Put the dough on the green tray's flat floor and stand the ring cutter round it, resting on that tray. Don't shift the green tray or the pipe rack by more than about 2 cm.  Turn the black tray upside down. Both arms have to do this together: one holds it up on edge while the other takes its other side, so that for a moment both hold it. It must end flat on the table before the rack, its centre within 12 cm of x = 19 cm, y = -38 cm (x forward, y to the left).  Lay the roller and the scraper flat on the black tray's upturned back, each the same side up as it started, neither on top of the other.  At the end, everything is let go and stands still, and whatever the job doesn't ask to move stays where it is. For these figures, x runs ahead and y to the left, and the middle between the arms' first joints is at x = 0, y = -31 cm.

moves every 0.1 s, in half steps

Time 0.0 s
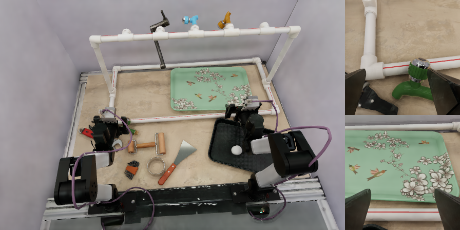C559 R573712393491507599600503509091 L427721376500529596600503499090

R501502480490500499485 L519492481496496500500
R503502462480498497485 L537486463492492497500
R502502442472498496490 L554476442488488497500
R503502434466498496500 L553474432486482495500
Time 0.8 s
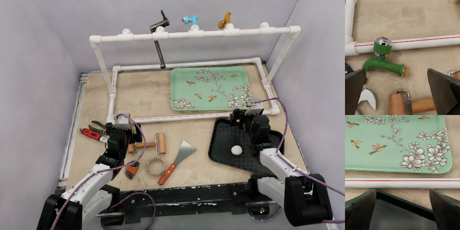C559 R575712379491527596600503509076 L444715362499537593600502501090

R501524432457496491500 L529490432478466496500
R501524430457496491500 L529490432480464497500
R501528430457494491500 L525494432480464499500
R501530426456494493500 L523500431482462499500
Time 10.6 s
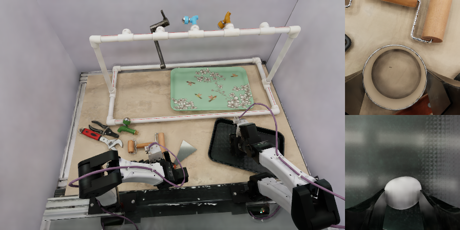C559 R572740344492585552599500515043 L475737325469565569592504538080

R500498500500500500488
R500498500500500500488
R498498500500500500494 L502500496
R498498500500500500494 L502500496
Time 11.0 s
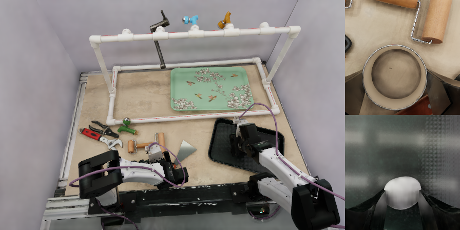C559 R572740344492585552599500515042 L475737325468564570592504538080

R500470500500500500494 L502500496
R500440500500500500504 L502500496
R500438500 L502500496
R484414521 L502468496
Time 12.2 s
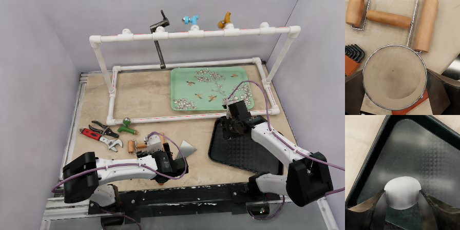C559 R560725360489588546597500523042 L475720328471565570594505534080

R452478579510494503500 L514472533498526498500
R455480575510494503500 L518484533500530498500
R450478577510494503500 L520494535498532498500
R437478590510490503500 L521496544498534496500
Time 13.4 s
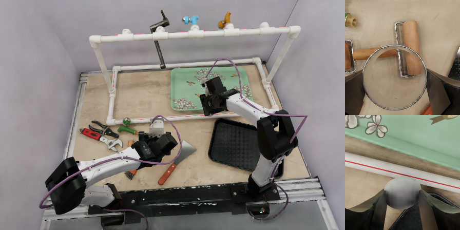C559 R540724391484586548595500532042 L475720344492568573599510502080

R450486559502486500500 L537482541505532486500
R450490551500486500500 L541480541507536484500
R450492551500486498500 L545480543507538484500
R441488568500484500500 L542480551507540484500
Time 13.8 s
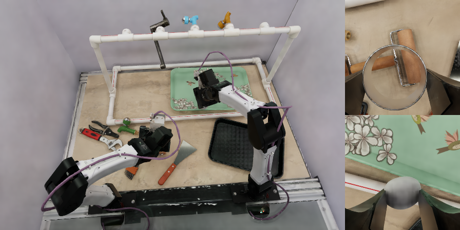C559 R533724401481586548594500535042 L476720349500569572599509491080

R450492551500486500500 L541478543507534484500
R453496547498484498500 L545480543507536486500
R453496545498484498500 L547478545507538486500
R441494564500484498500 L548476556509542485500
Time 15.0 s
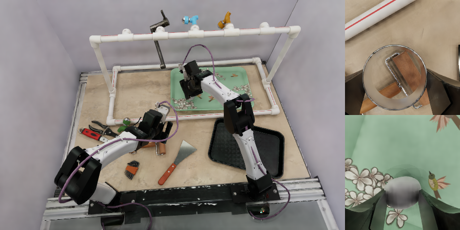C559 R519735421479587544590500543042 L478724362522575563591506460080

R479508515504492502500 L547448545519524481500
R479508517506494502500 L545448543519522481500
R479506517506494502500 L545446543519522481500
R479504519506494502500 L543444543519520481500
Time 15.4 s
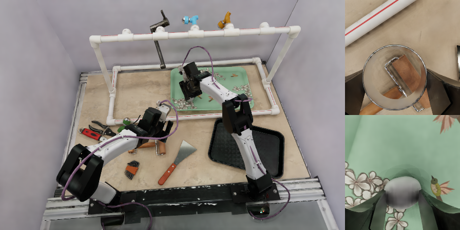C559 R519739422479587544590500543042 L479724364526575561589505455080

R479504519506494504500 L541444543519520481500
R479502517506494504500 L541444541519518481500
R481496513506494502500 L539446537519516481500
R483496511506494502500 L540448535519514481500
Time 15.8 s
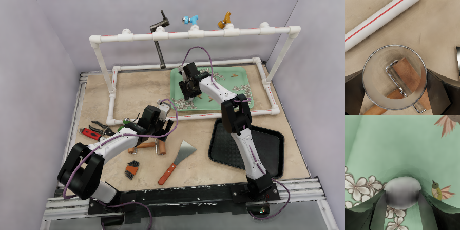C559 R518740422479587544590500543042 L480724365528575560588505452080

R483496511506494502500 L538448533519512481500
R483496509506494502500 L538448533519512481500
R483496509506494502500 L538446535519512483500
R485496507504494502500 L536446535519510483500
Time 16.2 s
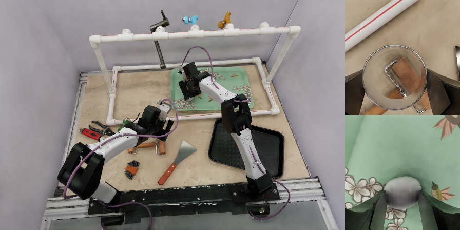C559 R518739423479587545590500543042 L480724365529575560587504452080

R486498505504494502500 L536446533519510483500
R486498505504494502500 L536448533519510483500
R486498505504494502500 L534448530519510483500
R486498505504494500500 L534448530519510483500
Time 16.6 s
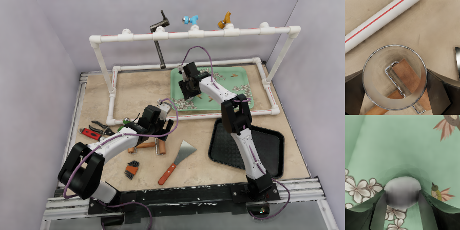C559 R518739423478586545590500543042 L480724365529575560587505452080

R488498503502494500500 L534448530519510483500
R488498503502494500500 L534448530519510483500
R486498503502494502500 L534448530519510483500
R486498503502494502500 L532450530519510483500
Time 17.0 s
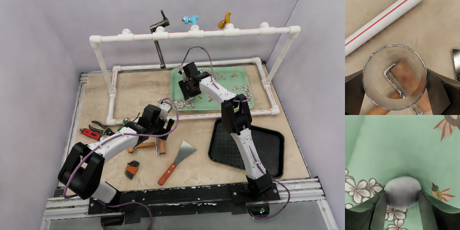C559 R518739423478586545590500543042 L481723366531574560587504451080

R486496503502494500500 L526456526517508485500
R488496503502494500500 L517468517513504489500
R488496503502494500500 L511478511509502493500
R488496503502494500500 L507480509506502494500
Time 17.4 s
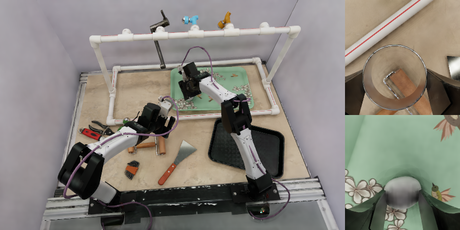C559 R518740423478586545590500543042 L484720368536570562586502448080

R486496503502494502500 L507480509506502494500
R488496503502494502500 L507480509506502494500
R486496503502494500500 L505482508506500494500
R488496503502494500500 L505482508506500494500
R488496503502494500500 L505482508506500496500
R488496501502494500500 L505482508506500496500
R488496503502494500500 L505482508506500496500
R486496501502494502500 L506482506506500496500
R486496501502494502500 L506484506506500496500
R486496501502494502500 L506484506506500496500
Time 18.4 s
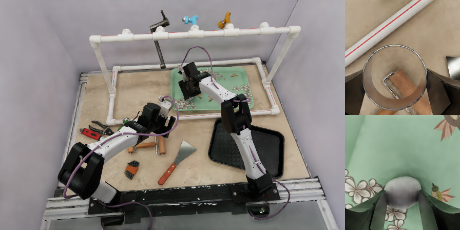C559 R518740424478586545590500543042 L484720368536569562585502448080

R488496503502494500520 L504484506506500496500
R488496503502494500520 L504484506506500496500
R488496503502494500516 L504484506506500496500
R490496501 L504484506506500496500
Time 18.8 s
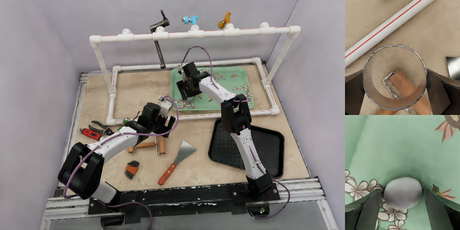C559 R517739424478586545590500544061 L484720368536569562585502448080

R492498501 L504484506506500496500
R492498501 L504486504504500496500
R494498502 L502488502
R501470492 L502492502
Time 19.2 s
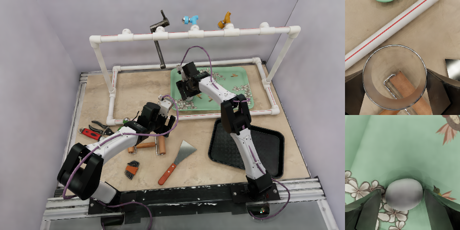C559 R517739424477586546589500545061 L484718369537568564585502448080

R505442480 L502496500
R505444480
R516420471
R523394466502500502500
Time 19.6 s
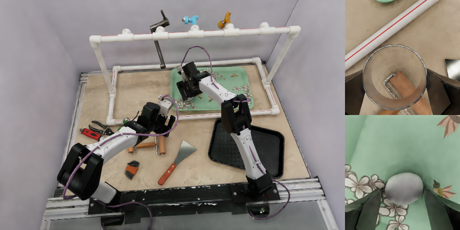C559 R518739422478587543589500545061 L484718369537568564585502448080

R531378456502502502500
R550392449498506502500 L513498519
R569422439492512499500 L522500536
R581454430484514497500 L533504550
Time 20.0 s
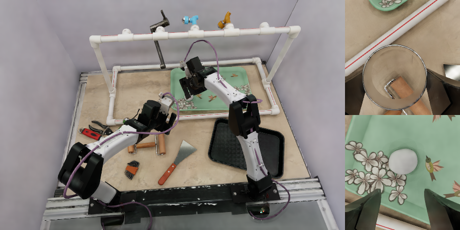C559 R522725415478588543590500545061 L487715372538565566585502448080

R570474449486514497500 L523520538
R572480451486516499500 L525534540494500504500
R570478447486518501500 L531534546494500504500
R581476434484520501500 L541528565
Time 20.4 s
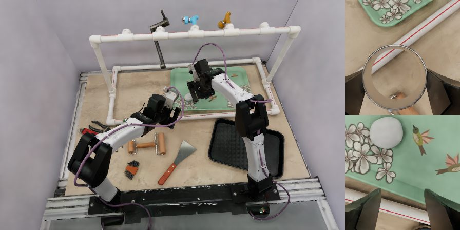C559 R531726409483591537592501540061 L490716379538565566585502448080

R564466452490518501500 L531528550
R566464453492518501500 L531530548494500504500
R566470449490518501500 L531530548494500504500
R579482431484518499500 L540530563494500504500
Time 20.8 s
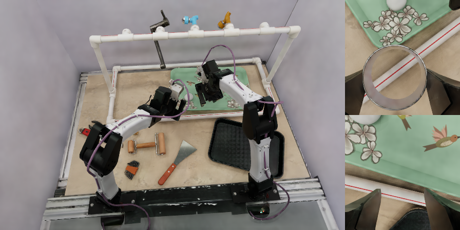C559 R540724403486593534594502534061 L497716389539564567586502448080

R564480446488516499500 L527538542492500505500
R566478447488518499500 L524546536487500507500
R566478441486518499500 L525548538487500507500
R579482429482520499500 L536546555487500507500
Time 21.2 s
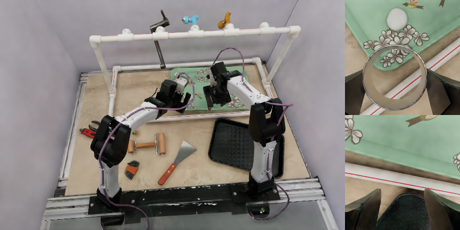C559 R549724396489595529596503527061 L503716399539562568586502448080

R566482441486516499500 L525548538487500507500
R566480441486518499500 L522554532485500509500
R565484436484516499500 L522554532483500509500
R577486425482518499500 L533550550485500507500
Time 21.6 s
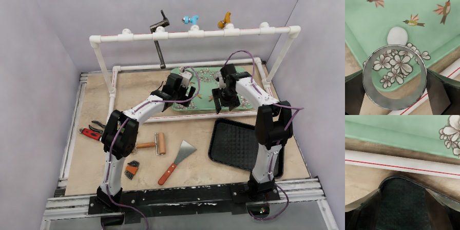C559 R559723390492597524598503520061 L508716408539562568586502448080

R565486436484516499500 L524552536487500507500
R567484435484516499500 L518558523483500509500
R563484434484514499500 L513560517483500511500
R574488421480514497500 L522552532485500509500
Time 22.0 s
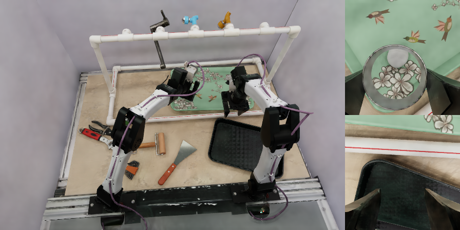C559 R570723383495598517599504510061 L515717418540561568586502448080

R561488432484510497500 L515554519485500509500
R563488432484510497500 L502558498483500509500
R563488428482510497500 L491560481481500511500
R576490419478512496500 L491552479483500509500
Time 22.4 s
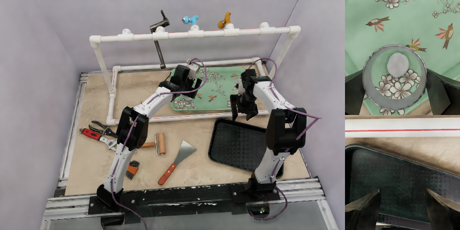C559 R579723376496599512600503503061 L516718421539562568586502448080

R561488430482510499500 L493548483487500507500
R561488428482510499500 L495544486487500507500
R559490426480508499500 L495544488489500507500
R570490417478512496500 L495544488489500507500
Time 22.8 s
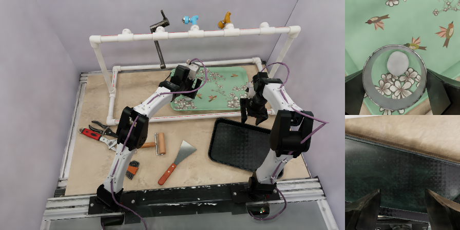C559 R589723370497600505600503496061 L516718421539563567586502448080

R557490428480510497500 L495544488489500507500
R558488424480508497500 L495544488489500507500
R560488422480508497500 L495544488489500507500
R570488413476510496500 L495544488489500507500
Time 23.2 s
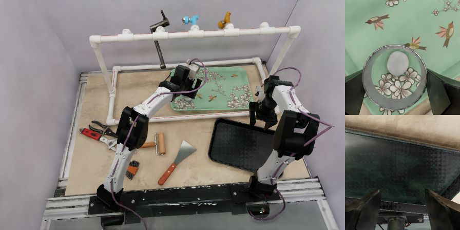C559 R598723363498600500599502489061 L516718421539563567586502448080

R560488422480510497500 L495544488489500507500
R558488422478508494500 L495542488490500505500
R556490420476506496500 L497536490490500505500
R566488412474510496500 L497524492494500504500
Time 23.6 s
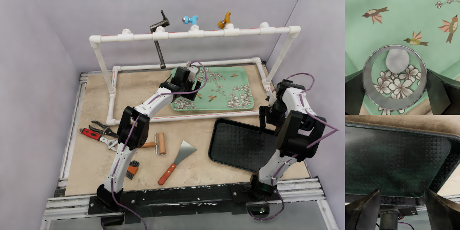C559 R608723357499600494598500482061 L516723420538566565585502448080

R556488422478508496500 L498512494
R554490420476508496500 L500504496
R546492423476506498500
R546494423474506500500
